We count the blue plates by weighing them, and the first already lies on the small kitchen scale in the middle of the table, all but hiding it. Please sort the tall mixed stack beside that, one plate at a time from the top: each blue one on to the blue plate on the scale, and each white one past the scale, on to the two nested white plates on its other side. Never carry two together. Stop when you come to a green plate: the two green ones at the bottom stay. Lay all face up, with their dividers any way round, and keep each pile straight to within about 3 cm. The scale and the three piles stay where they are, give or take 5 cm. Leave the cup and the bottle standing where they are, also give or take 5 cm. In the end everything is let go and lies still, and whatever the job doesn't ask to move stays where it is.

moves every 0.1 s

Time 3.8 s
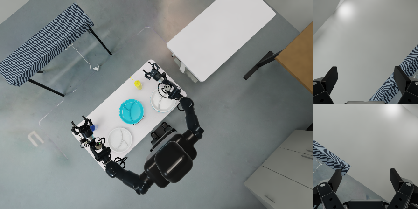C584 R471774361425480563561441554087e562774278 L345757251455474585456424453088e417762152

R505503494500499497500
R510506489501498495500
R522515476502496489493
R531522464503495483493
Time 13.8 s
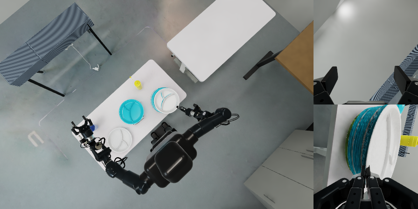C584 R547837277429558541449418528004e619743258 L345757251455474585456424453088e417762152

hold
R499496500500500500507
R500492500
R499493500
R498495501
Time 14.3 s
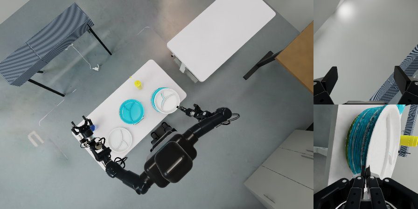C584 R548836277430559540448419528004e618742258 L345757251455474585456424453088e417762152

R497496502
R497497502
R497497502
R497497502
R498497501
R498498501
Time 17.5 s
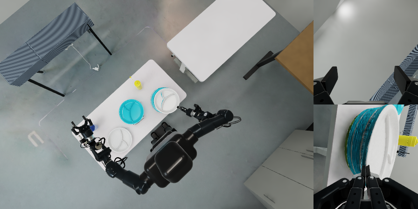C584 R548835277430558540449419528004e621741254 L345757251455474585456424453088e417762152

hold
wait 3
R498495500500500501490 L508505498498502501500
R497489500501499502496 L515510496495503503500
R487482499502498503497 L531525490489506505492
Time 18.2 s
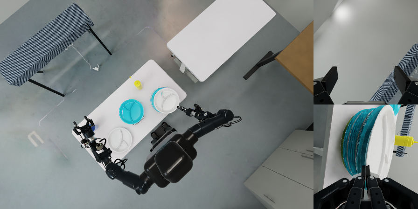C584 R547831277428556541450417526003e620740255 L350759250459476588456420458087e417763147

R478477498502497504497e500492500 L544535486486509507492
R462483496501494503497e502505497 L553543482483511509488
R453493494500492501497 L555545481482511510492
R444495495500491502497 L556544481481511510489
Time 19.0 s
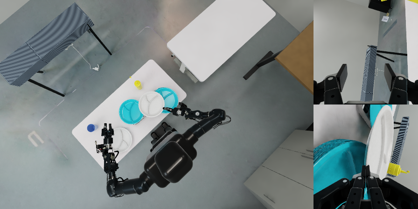C584 R510828273420555525447416515003e615759257 L395791237492517598477404514060e419759119

R438495495501491503497 L557542482482512509492
R440496496501491503497 L557541483482512509488
R439495495501491503497 L558541484482512510492
R445496495501492503497 L556540489484511509490
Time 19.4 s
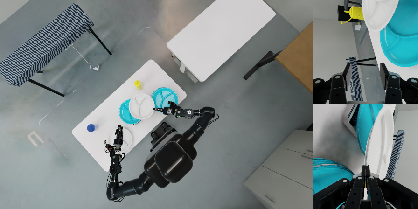C584 R487827271417553515448415509003e601774261 L418808231504542591496409542047e419757116

R450495495501493504497 L555539494486510507493
R462497496501495503497 L544531506490507505494
R469498497500495502497 L534524515494505503500
R479499498500497501497 L520514517498503501500
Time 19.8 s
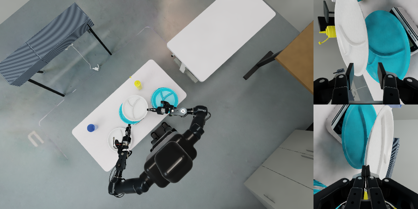C584 R473827269414551509450414505003e590781264 L434821232509554584506416554041e420763121

R486498499500498501497 L511509514
R493499498 L503503508
R497500499 L502501503
hold
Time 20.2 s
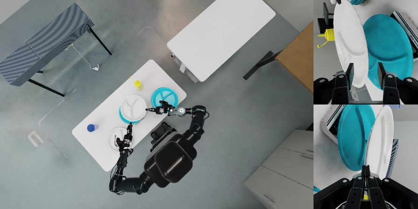C584 R471827269414550508450413504003e588782264 L436822235509554584506416554041e421766125

hold
R499499498
R499499498
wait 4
L504507511
L508515521
L509516526
L506513525
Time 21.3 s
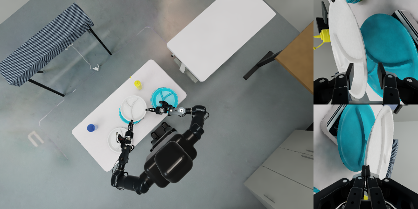C584 R471827269414550508450413504003e588782264 L437828242508555583506416554041e422770131

L503505513501500500481
L503498502501501500481
L501498498500500500465
L501500498500500499475
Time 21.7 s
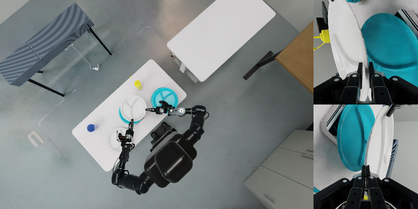C584 R471826269414550508450413504003e588782264 L438828244508554584507416554009e423771133

L501500499500500499488
L502500500
L502500500
L503500500
L502500500
L502500500
L502500500
L502500500
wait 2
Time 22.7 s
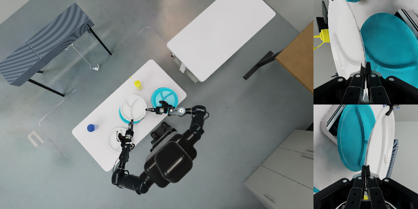C584 R471826269414550508450413504003e588782264 L437829244508554584506416554005e423771133

hold
hold
R499500500500500500521
R499500500500500500521
R499499501500500501516
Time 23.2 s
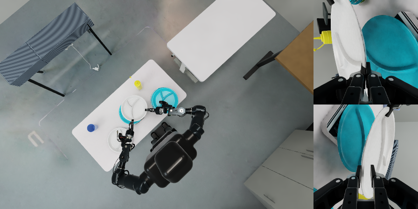C584 R471826269414550508450413504021e588782264 L439828244510554584506416554004e423772133

R500500502 L498500499
L497500499
L497500500
L497500500
R508497501 L495502493500498501497
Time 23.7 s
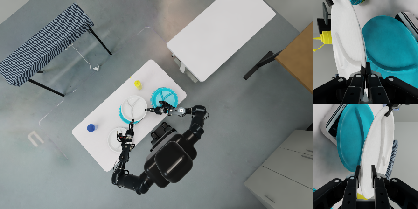C584 R471826269413549508451413504023e589781264 L438828244509554584506416554004e423771132

R515493500 L493503485500497501497
R535494501500504499500 L489508467500494500497
R552496503500507498500 L484511454500491500497
R565504504499508497493 L479516441499488500497
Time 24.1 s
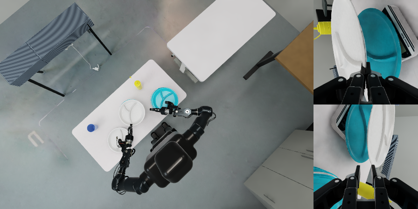C584 R486823270414549514451413506022e601773262 L434831230501553585501415553004e424769122

R569508506499510497494 L479515437499488500497
R572512506498511496493 L479517434499488500497
R571512505498511496500 L478516434499488500497
R571513506498511495500 L479518434498487500497
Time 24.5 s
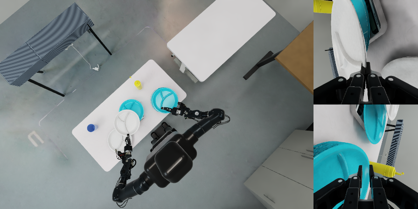C584 R509825273418551525451414514015e615758256 L426836209489552584493415552004e428763107

R571513505498511495500 L479518434498487500497
R569512505499510495500 L480519434498488500497
R567512505499510495500 L479520435498488500497
R555511504499508496500 L482523440498489499497
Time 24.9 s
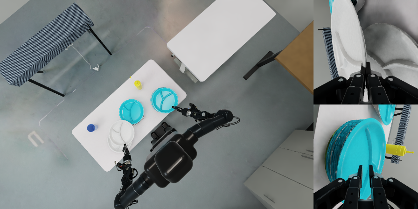C584 R538829276425555537450416523015e621742254 L417843181472553580483415550004e434758097

R545509503498507497500 L484525445498490499497
R530506502499504498500 L489527460497493499497
R519504501499502498500 L493529474496495498497e517515496
R509502500e505499490 L497521489498497498497e516514497
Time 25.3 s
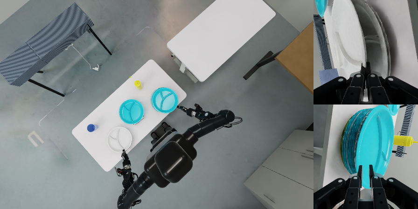C584 R548831277428557540450418527015e621738253 L412853167466557575478418552004e438760095

R504501500e506502487 L500515493498498499497
R503501500 L502508498
L500503500
hold
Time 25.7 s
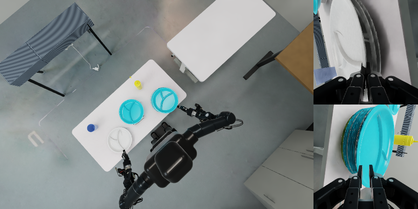C584 R549831277429557540450418527015e623739250 L412856165465558574476419553004e441762095

hold
hold
R500512500 L500500500500500500514
R499523500 L500500500500500500508
R493519505 L501498498500500500508
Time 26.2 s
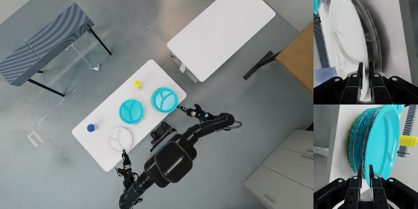C584 R549837277429558540449419528015e623743247 L412856165465558574477418553011e441762095

R487511508e501521489 L503496495
R489504506e501514491 L505492490e509492489
R494501504 L505489486e511489487
R498500502501500500485 L509480481500499499513
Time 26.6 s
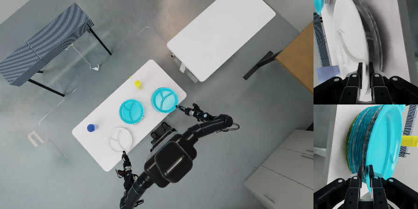C584 R546839279429558540449418528010e623748245 L414852162465558574476418553015e442758091

R499499501501500500485 L511470480500500499513
R500499501500500500494 L506466483499500500516
L504467486498500500510
Re501502494 L502475491499500500508e503474491
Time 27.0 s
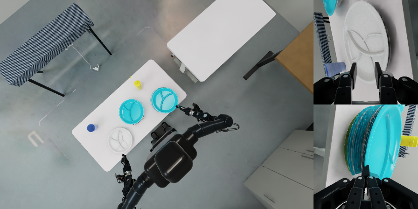C584 R546839279429557540449418527002e623749245 L416839158465558574476418552033e441746087

Re502503493 L502484493e508484492
L505495494
L504499497
hold
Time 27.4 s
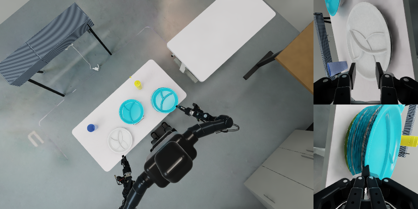C584 R546839279429557540449418527002e624749243 L417836156466558574476419553035e443742086

hold
hold
hold
hold
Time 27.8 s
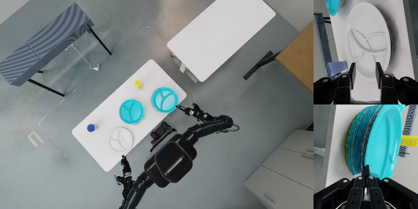C584 R546839279429557540449418527002e624749243 L417836156466558574476419553035e442742086

hold
R497492499501500502498
R494483499502500503498
R474473496502497503498
R457469492502495503498
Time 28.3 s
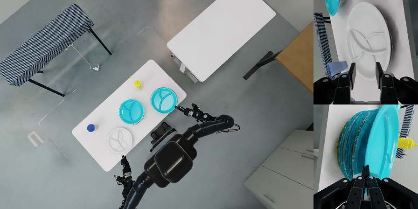C584 R540832277427556539450417526002e624748244 L417836156466558574476419553035e442742086

R440475489502493504498
R431485488501492503498
R425490488501492503498
R424490488501491503498
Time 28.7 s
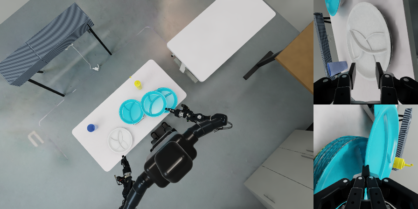C584 R515830271423556531447417520002e618761247 L417836156466558574476419553035e442742086

R423493488501492504498
R423494488502492504498
R425502488501492503498
R426507488501492503498
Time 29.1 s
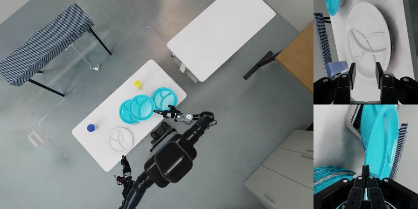C584 R487832266419555522447416513002e600782251 L417836156466558574476419553035e442742086

R432518488500492502498
R439524489500493501498
R454528492500495499498
R465526494500496499498
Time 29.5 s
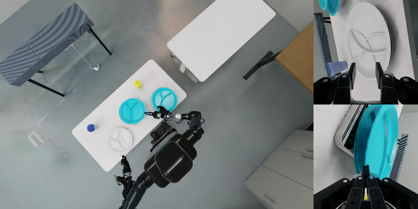C584 R467841262418556515445417509002e581792253 L417836156466558574476419553035e442742086

R481520498500498498498
R490512499
R495504500
R496500500
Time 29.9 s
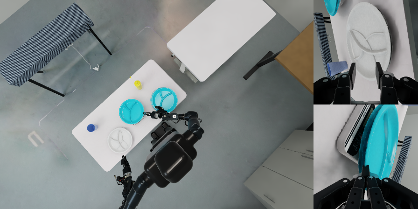C584 R463848261419558514443418509002e575794252 L417836156466558574476419553035e442742086

R498499501
R498498501
R499498500
R499498500
R499498501
R499499501
hold
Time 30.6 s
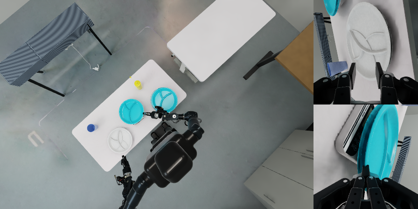C584 R462848261419557514443418509002e575794252 L417836156466558574476419553035e442742086

hold
hold
R500500500500500499514
R500500500500500499509
R500499500500500500506
